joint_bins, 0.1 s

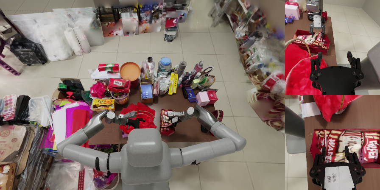R joints -69 101 41 -109 44 8 51, 306 -228 113, 0 61 -80, 99 -9 -7, 49. L joints -50 64 68 -122 -62 19 -44, 256 -9 248, -15 -92 -36, -98 9 18, 69. Camera -99 14 1334, 49 -3 -87, -6 -100 -1

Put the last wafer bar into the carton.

125 129 127 132 132 121 128 162 128 128 128 128 128 128 128 254
